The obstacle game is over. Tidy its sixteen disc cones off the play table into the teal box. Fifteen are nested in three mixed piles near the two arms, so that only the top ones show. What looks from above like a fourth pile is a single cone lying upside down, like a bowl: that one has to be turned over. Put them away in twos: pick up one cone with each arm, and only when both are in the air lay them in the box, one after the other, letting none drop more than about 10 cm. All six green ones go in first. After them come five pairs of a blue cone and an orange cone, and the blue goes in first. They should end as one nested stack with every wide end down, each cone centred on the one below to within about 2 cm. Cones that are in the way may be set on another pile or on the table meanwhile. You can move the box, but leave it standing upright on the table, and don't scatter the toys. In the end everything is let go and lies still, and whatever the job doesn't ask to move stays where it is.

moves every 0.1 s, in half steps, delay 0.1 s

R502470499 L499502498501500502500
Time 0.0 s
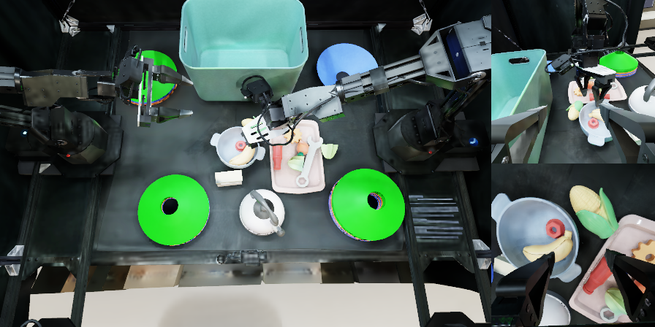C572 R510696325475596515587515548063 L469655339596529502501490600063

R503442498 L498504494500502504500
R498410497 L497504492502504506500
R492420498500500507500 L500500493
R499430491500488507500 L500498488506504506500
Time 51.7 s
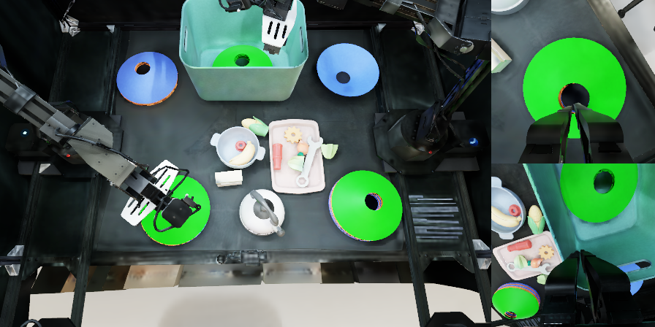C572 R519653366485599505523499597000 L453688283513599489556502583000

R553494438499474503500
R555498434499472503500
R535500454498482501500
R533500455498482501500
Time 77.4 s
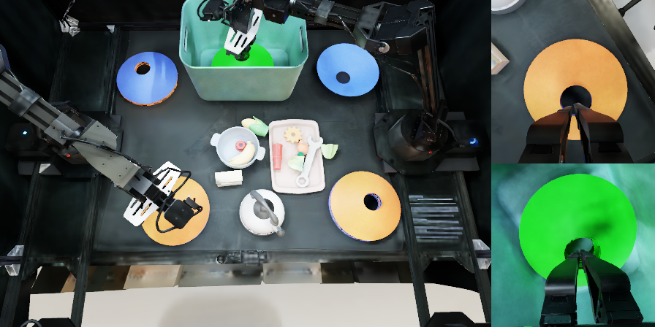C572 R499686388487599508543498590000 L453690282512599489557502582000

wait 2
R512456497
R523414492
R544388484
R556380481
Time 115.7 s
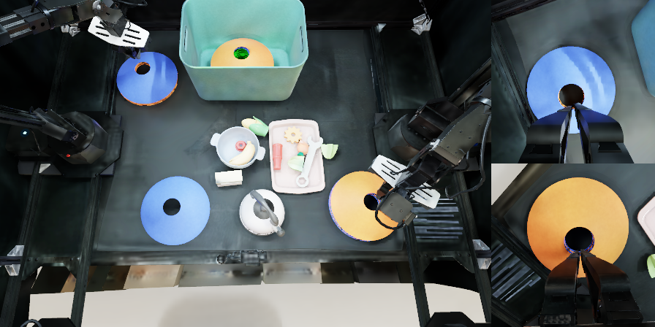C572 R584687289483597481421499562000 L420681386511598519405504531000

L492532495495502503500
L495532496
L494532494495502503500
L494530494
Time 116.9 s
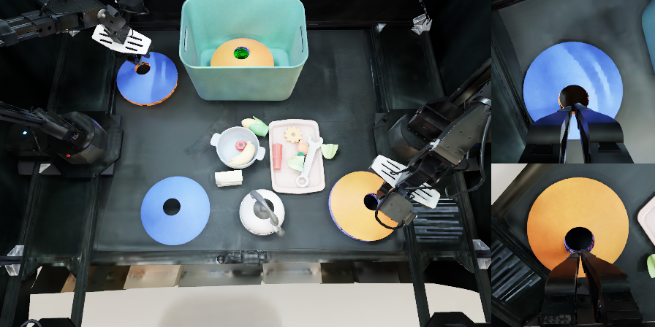C572 R584687289483597481421499562000 L419687386510598517405504532000

hold
hold
hold
R500522500508500495500 L500520500496500505500
R500542500514500489500 L501538502493498507500
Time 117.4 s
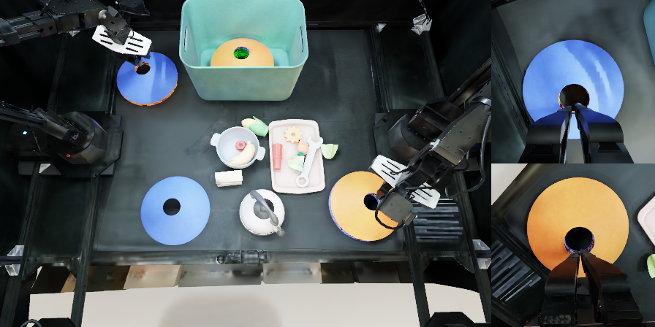C572 R585687289483597481421499562000 L419688386509598516405504532000

R499552498514500489500 L502542503493498507500
R494548494511500491500 L503536505495500503500
R493536493507500496500 L504526507
R493526493 L504518507
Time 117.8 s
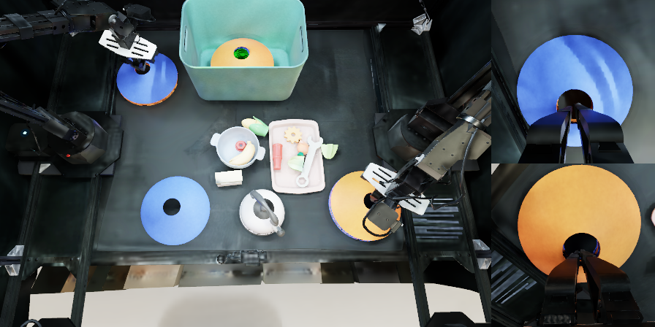C572 R585695289490599489421499562000 L419695386506599512405502531000

R493514493 L504510507
R494510494 L503506505
R498504497500500500540 L503502505500500500540
R499502498500500500540 L500500504500498500540
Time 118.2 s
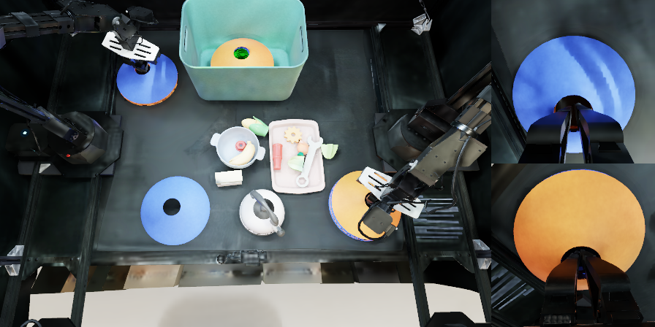C572 R584698288490599490421498561002 L420697387506599511405502531005

R499500498502500499540 L499498503502498499534
R497500499502500499539 L502498503502498499533
R499500498500500500539 L501498502502498499532
R499500498500500500538 L501498502502498499532
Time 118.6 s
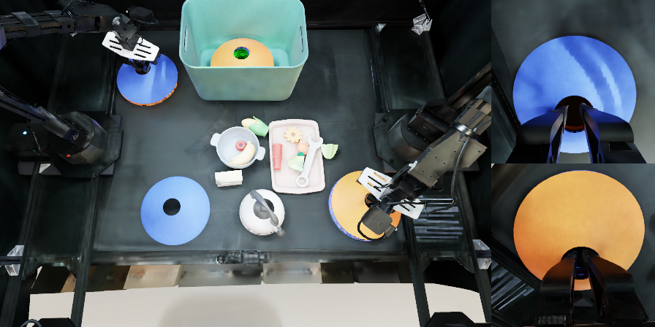C572 R584698288490599490421498561006 L420697387506599511405502532012

R499498498498500501538 L501496502502498499532
R497496499498500501538 L502492503502498499532
R496492498497500502538 L502490503503498498532
R498488497495500503538 L502486503503498498532
R498488497495500503538 L501486502503498498532
R496490498497500502538 L502484503503498498532
R497492499498500501538 L502484503505500497531
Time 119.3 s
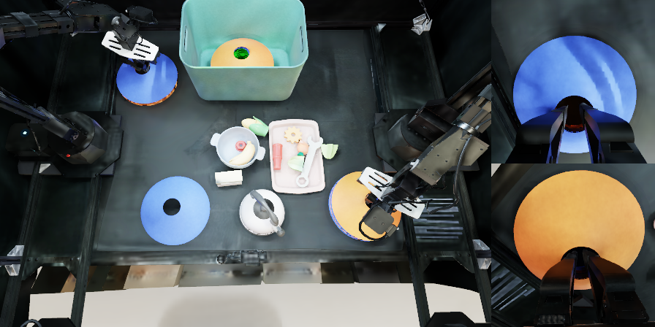C572 R583697287489599489421498561007 L420697387506599512405502532012

R499492498498500501538 L502486503503500498531
R497490499497500502537 L502486503505500497531
R499488498497500502537 L502486503505498497531
R497488499497500502537 L502486503503498498531
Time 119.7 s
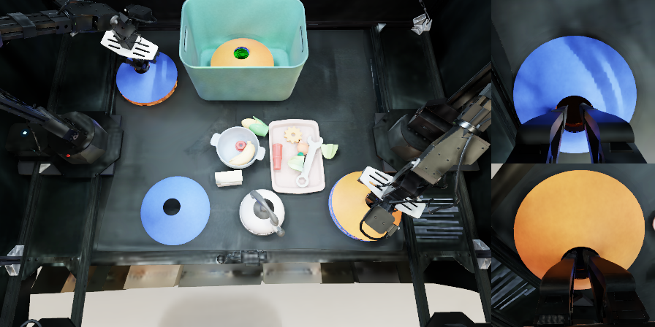C572 R583696287489599488421498561007 L420696387506599513405502532012

R500490500498500501537 L502486503503500498531
R497490499497500502537 L502484503503500498531
R499490498497500502537 L502482503505498497531
R497478499498500501537 L502472503503498498531
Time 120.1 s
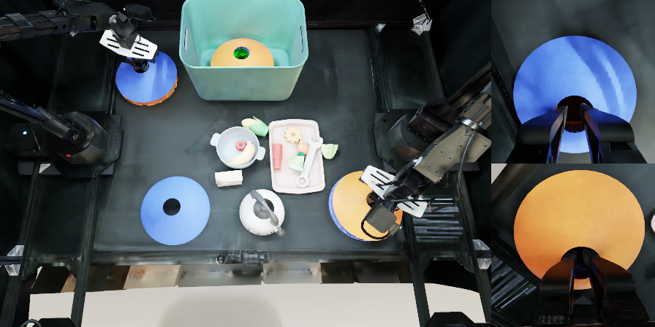C572 R583695287488598487421498561007 L420695387507599513405502532012

R497466499498500501537 L503462505503500498531
R495428503498500501537 L506420506503500498531
R490398506497500502537 L510382508505500497531
R480390520498516501537 L516360506503512498531
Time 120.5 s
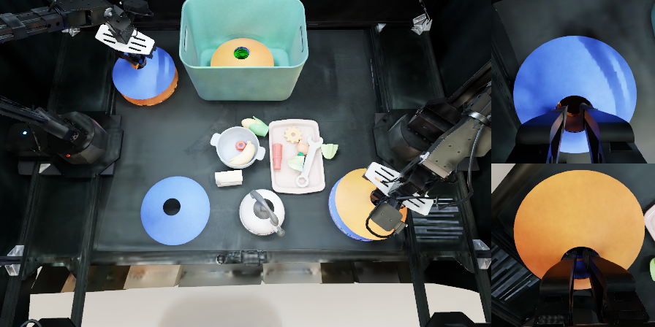C572 R584688288488598487421498561007 L419687387506599513405502531012

R473398532500532500537 L522356505502524499531
R465406541500540500537 L527354504502530499531
R461408546500542500537 L527354502502532499531
R458410550500544500537 L531354500502532499531
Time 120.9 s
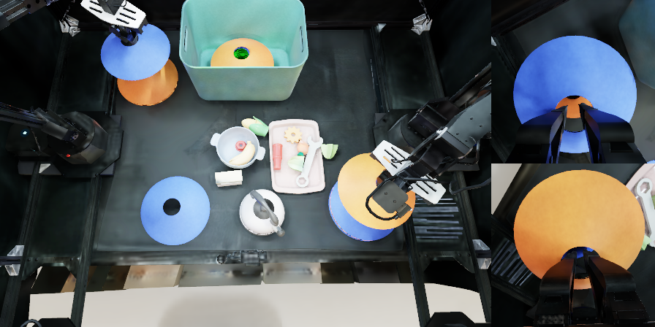C572 R580671293487599490433499574007 L422664388507599511410502543012

R458410553500544500537 L529354498502532499531
R463416550500540500537 L522404498502520499531
R467426545500534500537 L513452499501510497531
R473438536500528500537 L509482499501504497531
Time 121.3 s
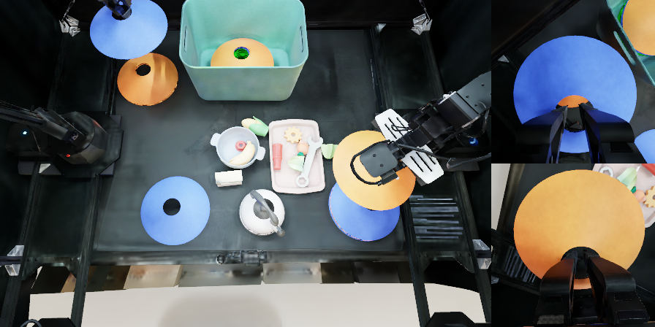C572 R575657301486599494453499588007 L425645388508599510417502556012

R482460521500518500537 L507486500502502499531
R485470517500514500537 L507488500503502498531
R485470517501514502537 L507488500503502498531
R483470518501514502537 L504492500502502499531
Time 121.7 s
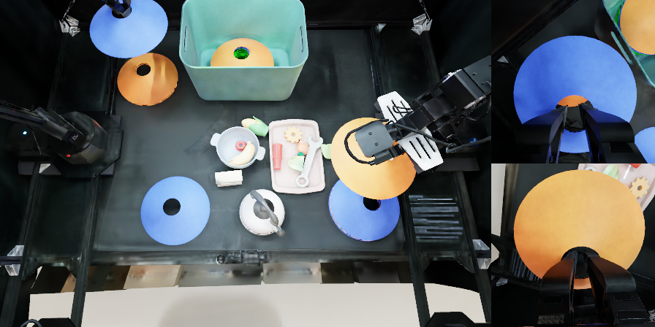C572 R572650304486599496463499593007 L426644388509599509418502557012

R486474516500514500537 L503494501502500499531
R488476515500512500537 L502496499502500499531
R489478512498510501537 L500498500500500500531
R489480509498510501537 L500498500500500500531
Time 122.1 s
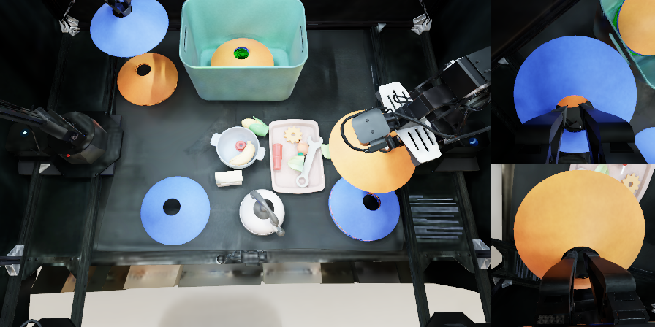C572 R571647307486599497469499595007 L426643388509599510418502557013

R490480511498510501537 L500500500500500500531
R490482511500508500537 L500500500500500500531
R494486509501506502537 L500500500500500500531
R495490503501504502537 L500500500500500500531
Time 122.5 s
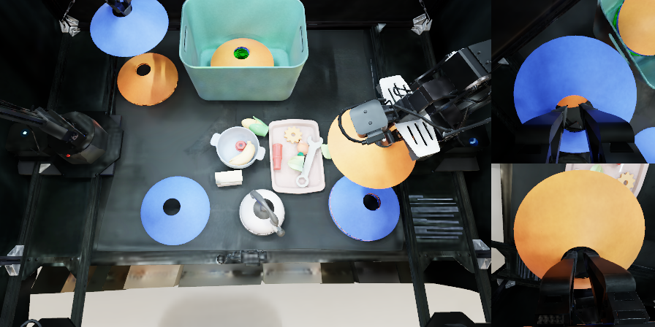C572 R570644308486599498473499596007 L426643388509599510418502557013

R494492502499502503537 L500500500500500500531
R496492500498502501537 L500500500500500500531
R496494500498502501537 L500500500500500500531
R497494502499502503537 L500500500500500500531
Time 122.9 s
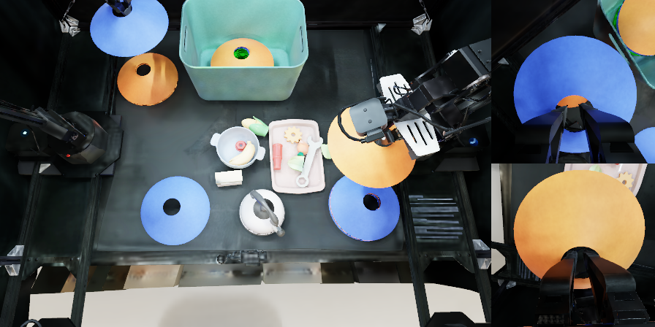C572 R569644308486599498474498597007 L426643388509599510418502557013

R497496502500502500537 L500500500500500500531
R498496501500500500537 L500500500500500500531
R498498501500500500537 L500500500500500500531
R500500500500500500537 L500500500500500500531
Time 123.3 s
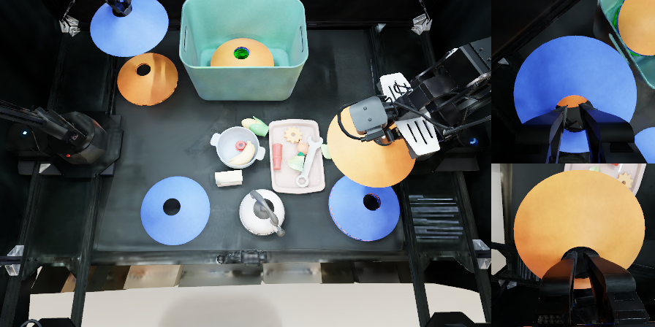C572 R569643308486599498474499597007 L426643388509599510418502557013

R500500500500500500537 L500500500500500500531
R493500511500504500537 L531500500500506500531
R485500521500506500537 L560500502500512500531
R479500527500508500537 L582502502500516500531
R484500520500506500537 L560502505500512500531
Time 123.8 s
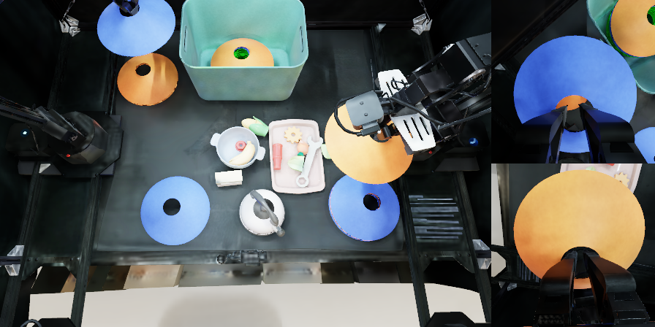C572 R568643311486599498477498597007 L432643388510599510421502561013

R484502520500506500537 L560502505500512500531
R483500522498506501537 L566502508500512500531
R479500527498506501537 L580502506500514500531
R484500520500506500537 L559500503500510500531
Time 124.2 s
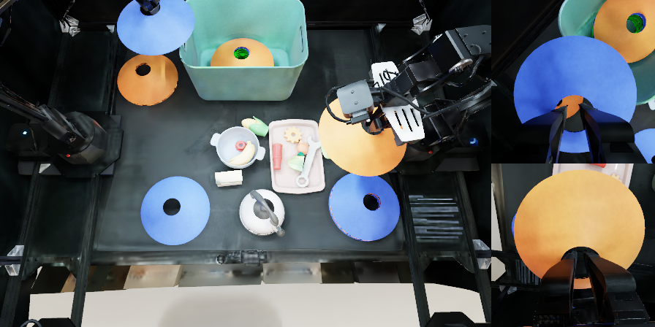C572 R565643315486599499482499598007 L445643389511599509426502568013

R484500520500506500537 L559502503500510500531
R483500522500506500537 L567500505500512500531
R479500527500508500537 L579500505500514500531
R484500520500506500537 L559500500500512500531
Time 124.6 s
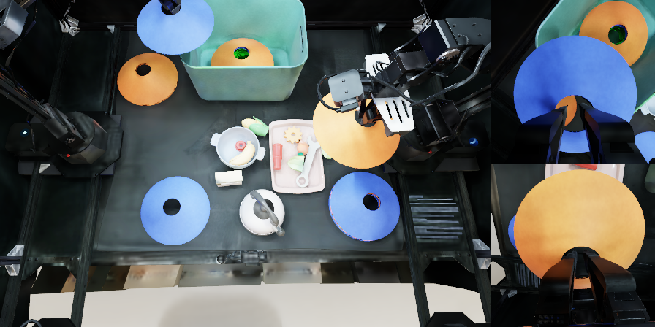C572 R562643319486599500486499599007 L457643390511599508432502573013

R484500520500504500537 L558500501500512500531
R482500521500504500537 L569498504500514500531
R479498527499508503537 L580498503500516500531
R486498519499506503537 L558498499500512500531
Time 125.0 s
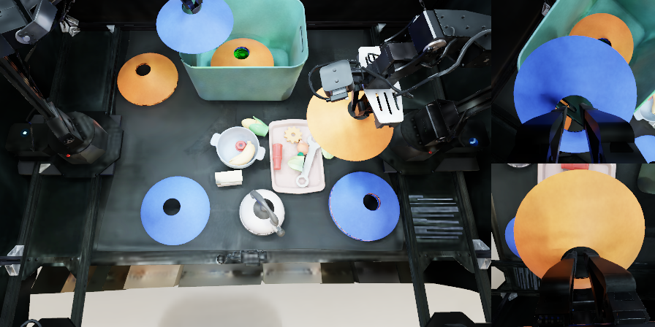C572 R559643322486599500490498600007 L469643391511599507437502578013

R484498520500506500537 L557508500499514498531
R481500522500506500537 L564516504499516498531
R480500529500508500537 L574522505500518500531
R485498521499504503537 L552514500500512500531
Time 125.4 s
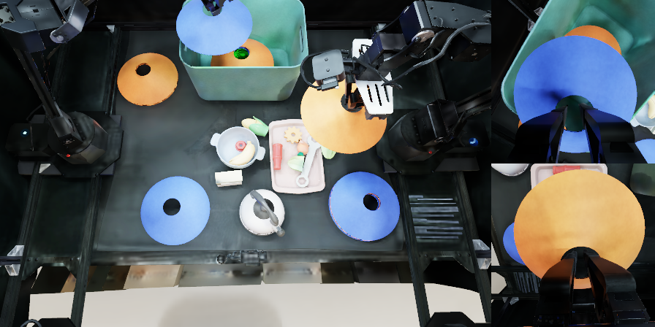C572 R556643326486599501495498600007 L480646392512599506445502583013

R484500520500504500537 L541530498501508497531
R482498521500506500537 L536546501501504497531
R479500527500508500537 L538564504500504500531
R487498520499506503537 L524548501500502500531
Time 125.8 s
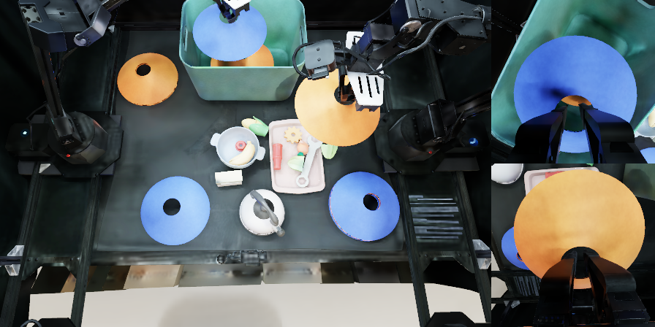C572 R553643330486599502499498600007 L489652392513599505449502586013

R487498520498504501537 L521552499500502500531
R483498522500504500537 L517562501500502500531
R481498526500506500537 L518574503500502500531
R486498519501506502537 L513556501500502500531
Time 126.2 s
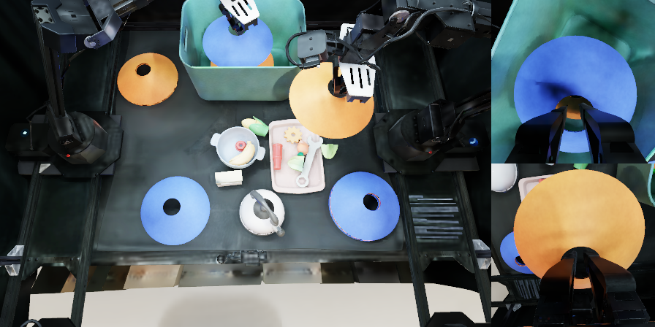C572 R550643334486599502503499600007 L494663393513599505450502587013

R489498516501504502537 L507548500500500500531
R488498515501504502537 L503544501500500500531
R489498516500504500537 L502542499500500500531
R490498514500504500537 L500534500500500500531
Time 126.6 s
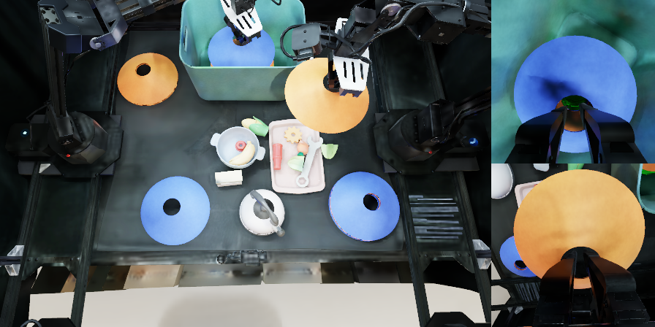C572 R548643337486599502507498600007 L496672393513599505450502587013

R493498511500502500537 L500528500500500500531
R495498508501500502537 L499520498500500500531
R497498507501500502537 L497518499500500500531
R496498505501500502537 L499516498500500500531
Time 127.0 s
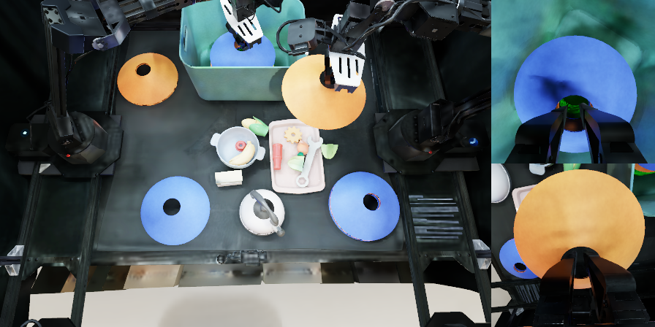C572 R546643339486599503509498600007 L497677393513599505451502587013

R494496506499502503537 L499516498500500500531
R496498505498502501537 L497512499500500500531
R498498504501500502537 L496508498500500500486
R500498500501498502537 L496506498500500500486
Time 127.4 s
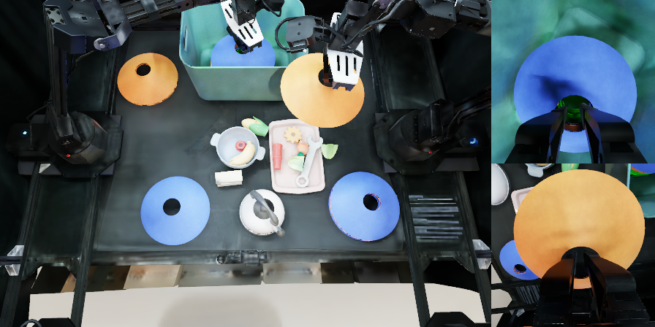C572 R546644340486599503510499599007 L497680393513599505451502587011

R499496498501498502537 L496502498500500500491
R501496497500498500537
R501496497500498500537 L496498500
R500500500500500500537 L500500500
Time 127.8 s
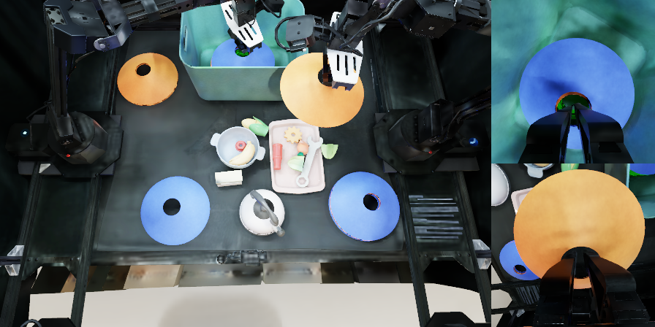C572 R546643340486599503510498599007 L497680393513599505451502587000

R500500500500500500537
R500500500500500500537
R501500502500500500537
R500500500500500500537 L500496500
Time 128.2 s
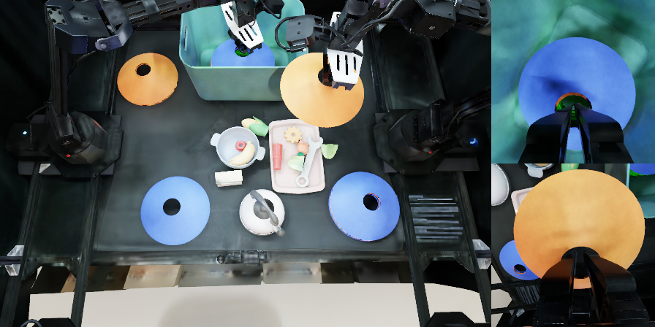C572 R546643340486599503510498600007 L497681393512599504451502587000

R500500500500500500537 L500496500
R500500500500500500537 L493468500
R501500502500500500537 L483438499
R500500500500500500537 L476418499501498497500
R500500500500500500537 L467408500504496495500
R500500500500500500537 L453410501503494493500
